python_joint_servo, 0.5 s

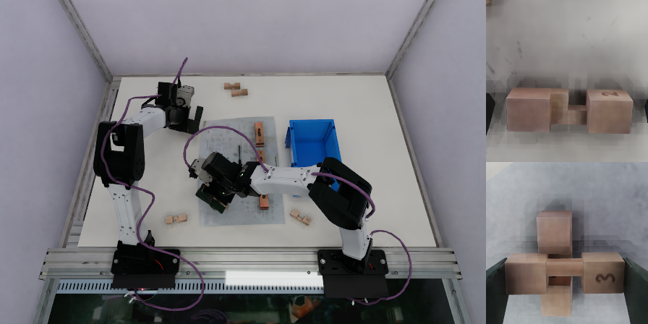R joints 63 111 72 -16 -5 0, 194 99 35, 18 54 -82, 91 -41 -7, 65. L joints -7 119 80 -14 6 8, 486 230 18, 57 -18 -80, -30 -96 0, 87. Camera -173 1 948, 48 2 -88, 1 -100 -2
right.servo_j([1.093, 1.943, 1.255, -0.287, -0.090, -0.001])
right.gripper.move(0.065)
left.servo_j([-0.130, 2.084, 1.397, -0.251, 0.107, 0.147])
left.gripper.move(0.087)

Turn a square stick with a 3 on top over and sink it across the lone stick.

right.servo_j([1.095, 1.953, 1.268, -0.286, -0.086, -0.005])
right.gripper.move(0.023)
